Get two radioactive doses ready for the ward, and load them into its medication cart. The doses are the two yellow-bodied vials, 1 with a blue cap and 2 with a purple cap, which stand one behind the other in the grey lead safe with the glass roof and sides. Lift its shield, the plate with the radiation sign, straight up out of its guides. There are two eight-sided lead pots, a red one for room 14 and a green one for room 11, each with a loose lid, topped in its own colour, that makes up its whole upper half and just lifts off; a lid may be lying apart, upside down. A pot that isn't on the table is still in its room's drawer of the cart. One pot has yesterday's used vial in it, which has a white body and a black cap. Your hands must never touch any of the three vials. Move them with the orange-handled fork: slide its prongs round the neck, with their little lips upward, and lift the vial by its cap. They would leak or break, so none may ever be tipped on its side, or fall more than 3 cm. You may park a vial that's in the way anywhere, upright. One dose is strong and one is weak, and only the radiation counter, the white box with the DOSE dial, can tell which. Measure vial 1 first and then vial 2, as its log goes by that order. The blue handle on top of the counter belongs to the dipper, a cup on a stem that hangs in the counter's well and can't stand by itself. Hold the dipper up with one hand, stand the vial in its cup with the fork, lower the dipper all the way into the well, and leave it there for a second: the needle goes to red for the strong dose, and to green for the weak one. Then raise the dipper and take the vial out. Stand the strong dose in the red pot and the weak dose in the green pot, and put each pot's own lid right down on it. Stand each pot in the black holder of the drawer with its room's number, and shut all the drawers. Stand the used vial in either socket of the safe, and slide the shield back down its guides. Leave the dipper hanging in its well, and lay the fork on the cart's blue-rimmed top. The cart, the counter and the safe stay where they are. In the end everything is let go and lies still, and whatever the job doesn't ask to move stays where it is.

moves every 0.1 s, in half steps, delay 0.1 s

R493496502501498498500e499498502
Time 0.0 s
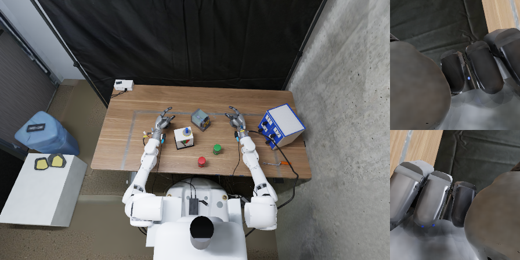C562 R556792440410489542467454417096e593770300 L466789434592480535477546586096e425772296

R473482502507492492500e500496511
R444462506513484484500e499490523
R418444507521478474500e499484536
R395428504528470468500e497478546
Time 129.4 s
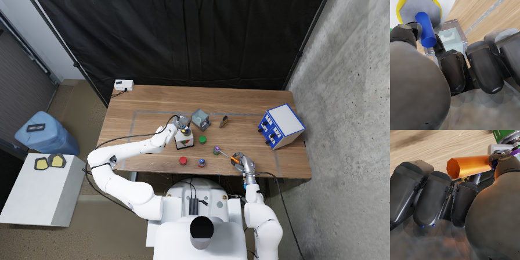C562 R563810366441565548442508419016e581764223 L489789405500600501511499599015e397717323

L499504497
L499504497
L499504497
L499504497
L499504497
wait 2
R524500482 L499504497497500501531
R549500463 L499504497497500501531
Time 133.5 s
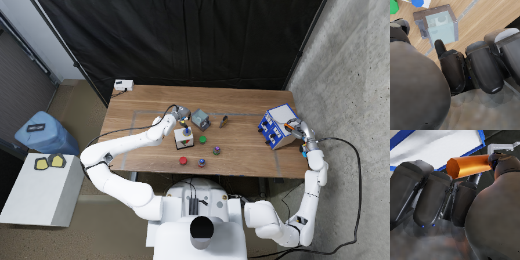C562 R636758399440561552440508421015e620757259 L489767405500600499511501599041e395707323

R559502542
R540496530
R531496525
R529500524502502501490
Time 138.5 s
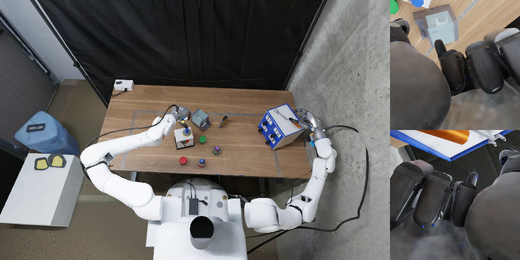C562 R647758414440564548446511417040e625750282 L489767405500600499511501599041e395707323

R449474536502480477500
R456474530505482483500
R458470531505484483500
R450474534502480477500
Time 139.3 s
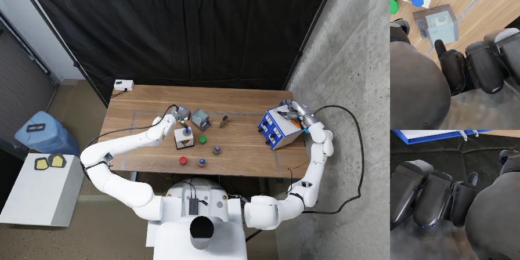C562 R629755425449579533473522406040e626742297 L489767405500600499511501599041e395707323

R457474528505482483500
R448486529504478478500
R456482524505484483500
R453484522506484485500
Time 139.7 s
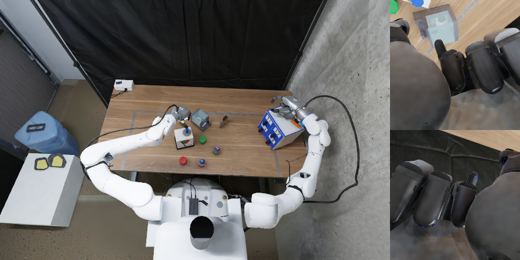C562 R619755430456586527489525404040e624738306 L489767405500600499511501599041e395707323

R442498522504478478500
R452496520504482484500
R452492520503482486500
R446506518504480480500
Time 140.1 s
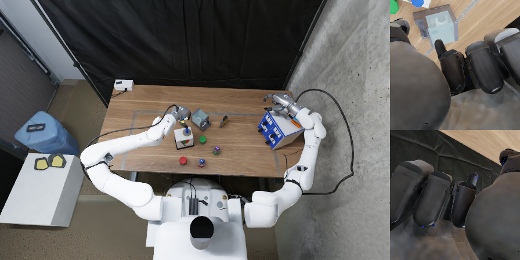C562 R609757433464590523504526404040e622735313 L489767405500600499511501599041e395707323

R449502516504482484500
R447500514504482484500
R443512514504480480500
R446510511504482484500
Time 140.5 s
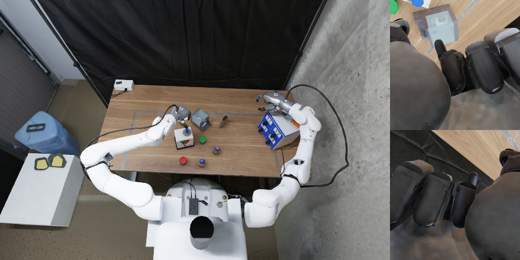C562 R600762435474595519520524405040e619732320 L489767405500600499511501599041e395707323

R447510509503484486500
R444520510503482482500
R443520508504480484500
R441518507503480486500
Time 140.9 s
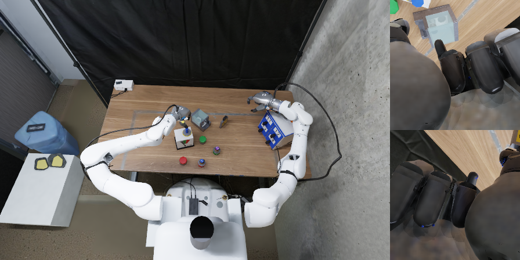C562 R589768436485597517535521409040e615731325 L489767405500600499511501599041e395707323

R442524505502482484500
R442524505502482484500
R441526503504480484500
R439528502502480484500
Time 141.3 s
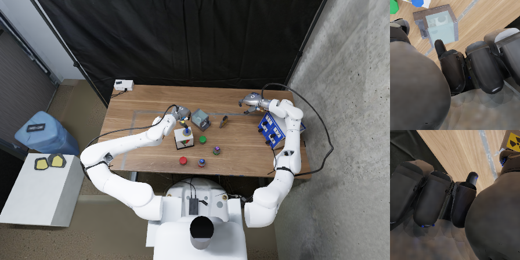C562 R580775437494599515546517413040e611730329 L489767405500600499511501599041e395707323

R440532500502480484500e484488519
R439532502502480484500e482486519
R449538499502482479500
R448532501502482484500
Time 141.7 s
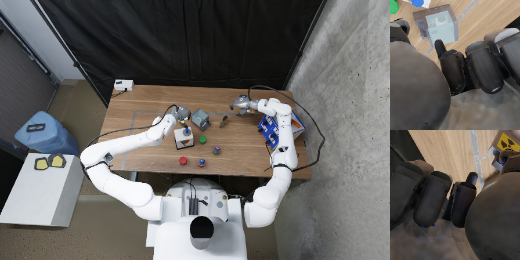C562 R568784437506599516560509421040e606728333 L489767405500600499511501599041e395707323

R459514501503488493500
R467508502500490494500
R471512502501490492500
R468512500500490494500
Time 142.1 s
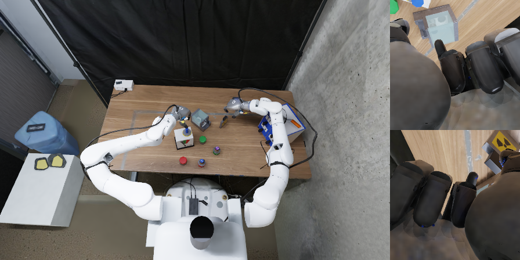C562 R562789436512598517566505425040e602728336 L489767405500600499511501599041e395707323

R474508501502492494500
R482506502501494496500e499490504
R484502502501496498500e500488504
R493502502501496496500
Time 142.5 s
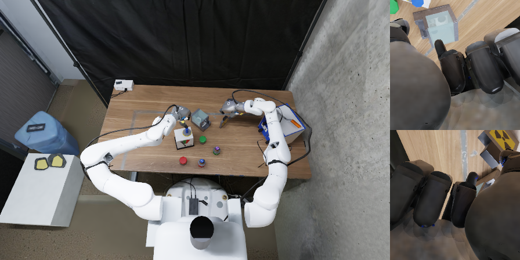C562 R556793436515597518571502430040e599728338 L489767405500600499511501599041e395707323

R495502502501496496500
R490502503501496496500
R487500501
R492496503
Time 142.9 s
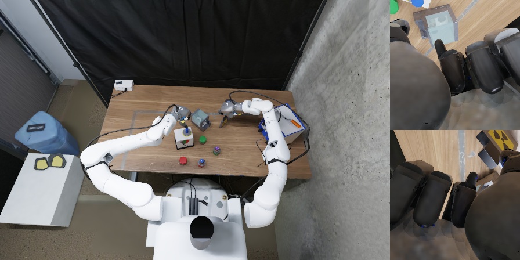C562 R555795436518597518572500431040e598727339 L489767405500600499511501599041e395707323

R497494501
R499494502
R499492502
R499492502
R499492502
R499492502
R499494502
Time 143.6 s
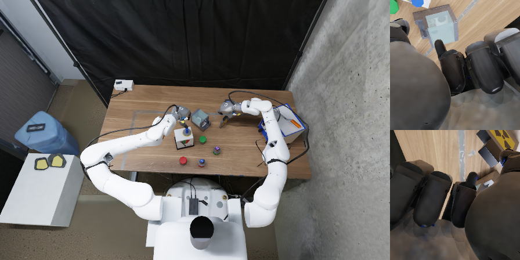C562 R554795436518597519573500431040e598727339 L489767405500600499511501599041e395707323

hold
hold
hold
R502516501
R502528501
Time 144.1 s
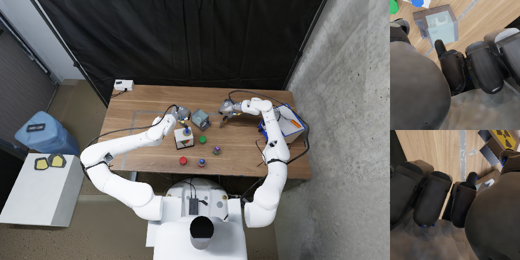C562 R553795436517597519573500432040e598727339 L489767405500600499511501599041e395707323

R502534501
R498528499
R498524499
R498520499
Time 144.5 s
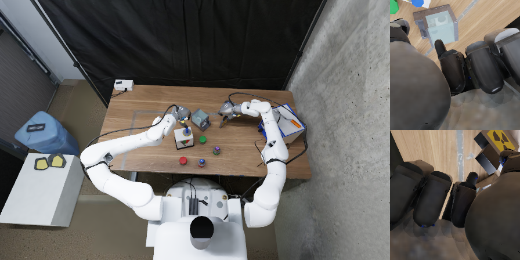C562 R554800437517597519573500431040e596727339 L489767405500600499511501599041e395707323

R498520499
R498520499
R499520497
R498514499
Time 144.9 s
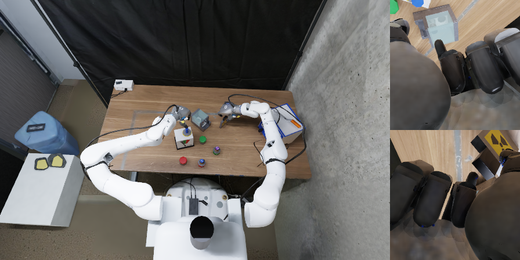C562 R554803437517597519573500431040e595728340 L489767405500600499511501599041e395707323

R498510499
R498506499
hold
hold
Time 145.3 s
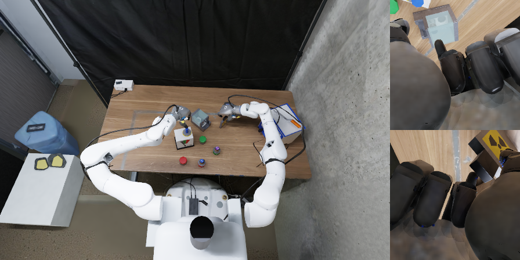C562 R554804437517597519573500431040e595728340 L489767405500600499511501599041e395707323

R498502499501500498460
R500502500501500498460
R499500497500500500488
R501500498500500500491
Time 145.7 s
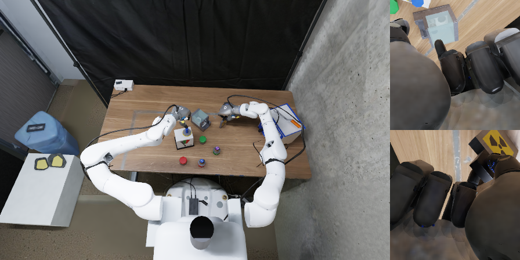C562 R554804437518596519573500431012e595728340 L489767405500600499511501599041e395707323

R501500498498500499491
R500500500498500499491
hold
hold
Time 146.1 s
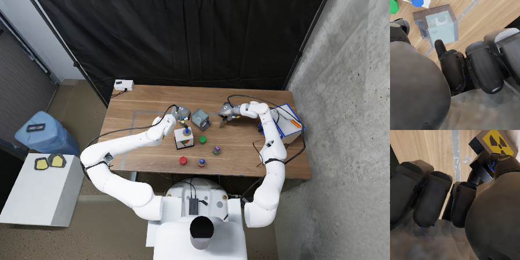C562 R554804437518597518573500431012e595728340 L489767405500600499511501599041e395707323

R500488500
R500476500
R499458502
R498446506
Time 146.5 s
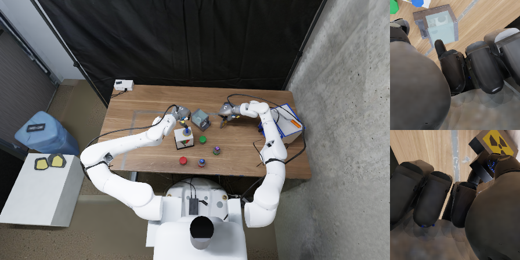C562 R554802436519597517573498432012e595728340 L489767405500600499511501599041e395707323

R498460506
R498478506
R500492504
R501496503
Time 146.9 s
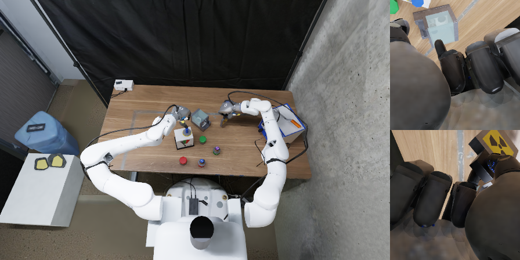C562 R554797436519597518573499432012e597727340 L489767405500600499511501599041e395707323

R499494502
R499494504
R499496504
hold
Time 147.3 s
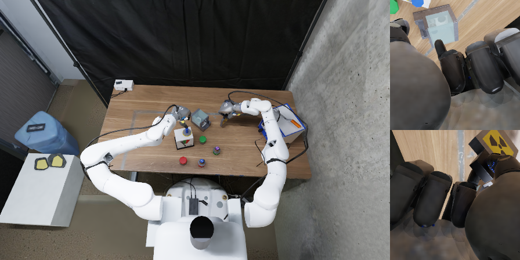C562 R554797436518597518573499431012e597727340 L489767405500600499511501599041e395707323

hold
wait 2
R471492493503500499491
R444484484506500496491
R425480477505496498491
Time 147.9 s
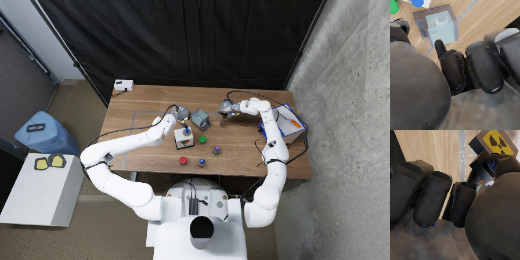C562 R553796437520596518572498431012e597727339 L489767405500600499511501599041e395707323

R428486476505496498491
R430484481506500496491
R428484481505498498491
R450490485
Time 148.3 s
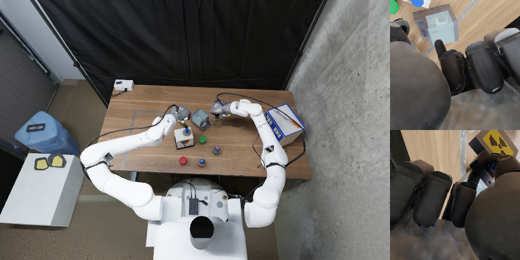C562 R537791433522595523573499431012e598734336 L489767405500600499511501599041e395707323

R462492487503498499491
R469490492
R463490490503500499491
R469492492
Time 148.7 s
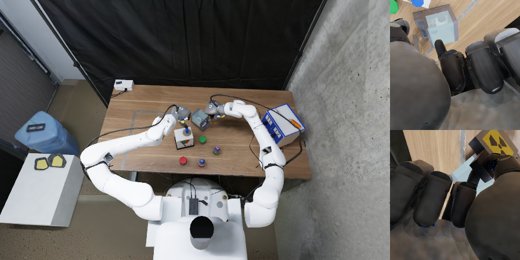C562 R530789431523594525573500432012e596736335 L489767405500600499511501599041e395707323

R475494492
R481494495503500499491
R483496493
R485498494
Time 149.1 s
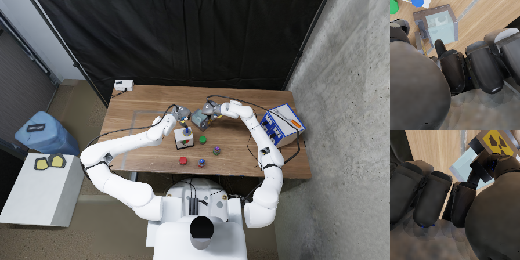C562 R525788430524594526573500432012e595738335 L489767405500600499511501599041e395707323

R485498494
R486496497
R490498498
R494498498
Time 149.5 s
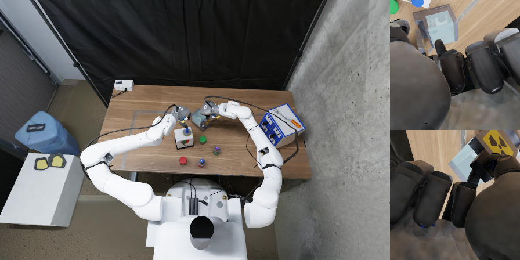C562 R523787429524593526573500432012e594738335 L489767405500600499511501599042e395707323

hold
hold
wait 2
R497504503
R494510504
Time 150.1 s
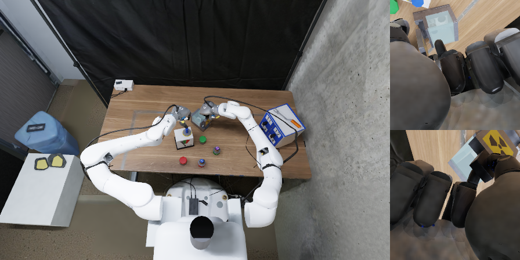C562 R522787429524593526573500432012e594738335 L489767405500600499511501599042e395707323

R494510504
R494510504
R493510508
R495510507
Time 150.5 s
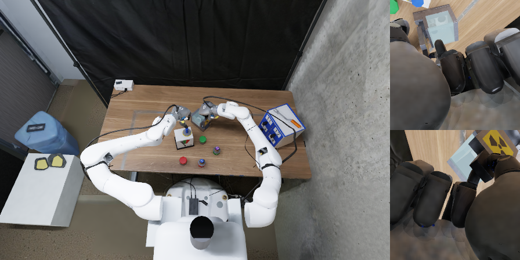C562 R521789430524593526573500432012e592739336 L489767405500600499511501599042e395707323

R495510507
R493510506
R494510504
R497510503
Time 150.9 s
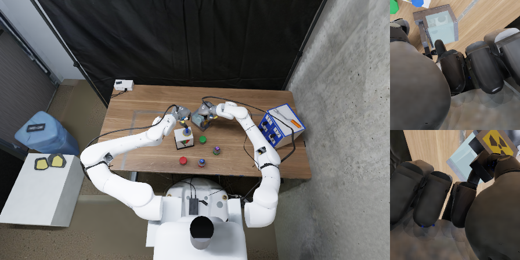C562 R520791431524593526573500432012e591739336 L489767405500600499511501599042e395707323

R499514504
R501512503
R497510497
R494508493
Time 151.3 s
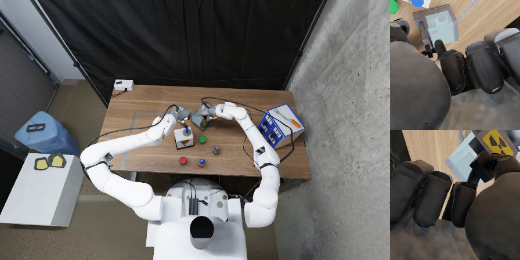C562 R519793431524593526573500432012e590739336 L489767405500600499511501599042e395707323

R499510497496500500491
R505510504492500505491
R505508504493500506491
R506506507493500506491
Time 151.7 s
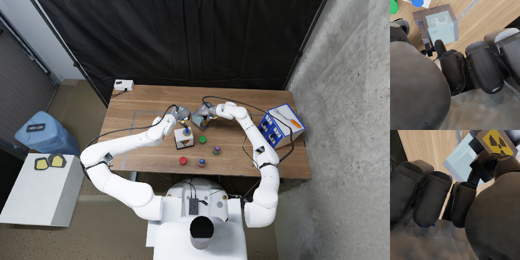C562 R520794431522595523573500431012e589738337 L489767405500600499511501599042e395707323

R506508507491500507491
R506506507493500506491
R503508503
R501512503
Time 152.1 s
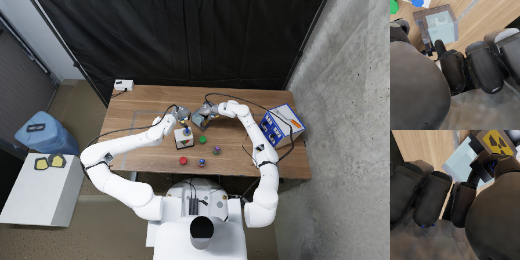C562 R521796432518596519573500431012e588736339 L489767405500600499511501599042e395707323

R501512503
R500514500
R500514500
R501512498
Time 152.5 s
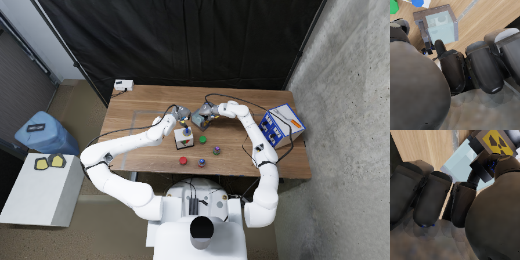C562 R521798433518596519573500431012e588736339 L489767405500600499511501599042e395707323

R501514498
R500516500
R502516501
R501516498
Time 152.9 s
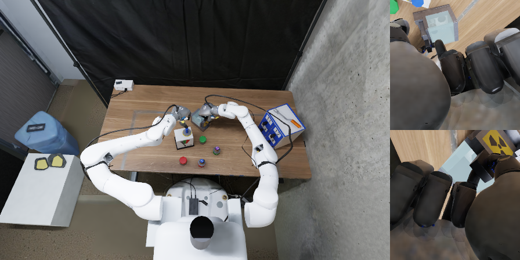C562 R521800433518596519573500432012e587737339 L489767405500600499511501599042e395707323

R501516498
R501514498
R500510500
R500504500
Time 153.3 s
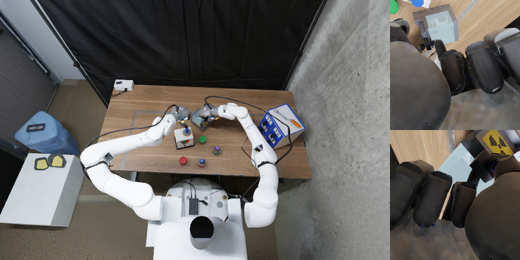C562 R521802433518596519573500432012e587737338 L489767405500600499511501599042e395707323

hold
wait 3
R502502501500500500540
R502502501500500500540
R501502498500500500540
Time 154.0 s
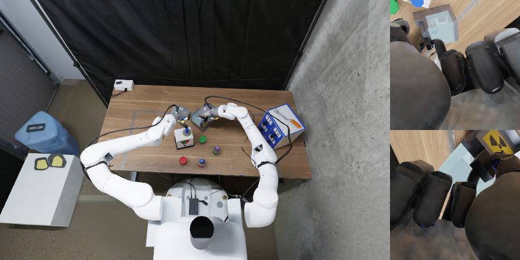C562 R520802433518596519573500432019e587737338 L489767405500600499511501599042e395707323

R501502498500500500519
R503502499498500499509
hold
hold
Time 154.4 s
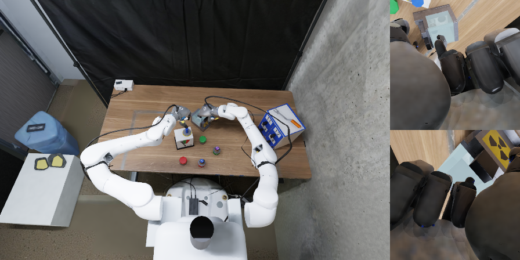C562 R521802433518596519573500431061e587737339 L489767405500600499511501599042e395707323

hold
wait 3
R500468496
R498436493
R495442470504504500500
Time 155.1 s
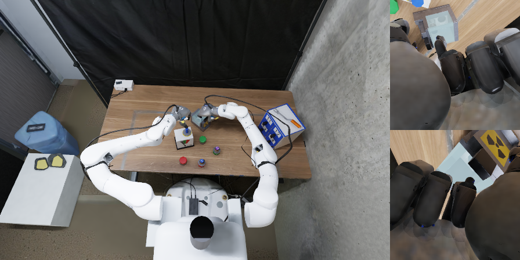C562 R520799431519597518573498432061e588738338 L489767405500600499511501599042e395707323

R496470445504510500500
R493498424503508499500
R492512422501508498500
R490512421501510498500
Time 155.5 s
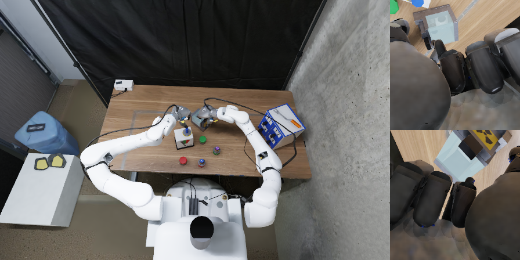C562 R519792422521596519569500427061e595744331 L489767405500600499511501599042e395707323

R491514419500510500500
R495512447
R498530456501506498500
R499544454501510496500
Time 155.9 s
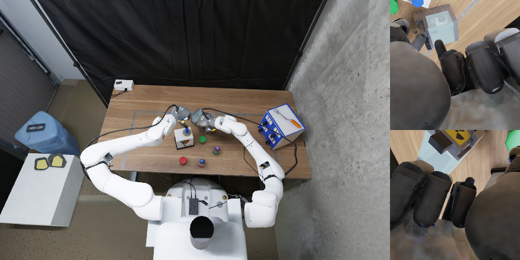C562 R517794410522596518565500424061e598751323 L489767405500600499511501599042e395707323

R493552441501510498500
R496540455
R498538471498504499500
R501538486
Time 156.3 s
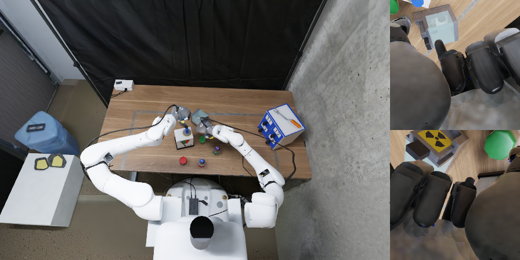C562 R516801402525595518560500420061e600758315 L489767405500600499511501599042e395707323

R498538484500504500500
R499532487
R498524489
R499520491500502500500
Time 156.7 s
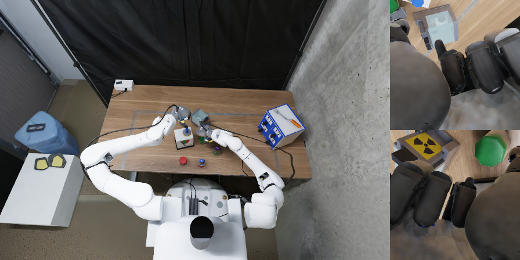C562 R516807400525595518558500419061e600760312 L489767405500600499511501599042e395707323

R500518494
R498516493
R500516494500502500500
R500516494
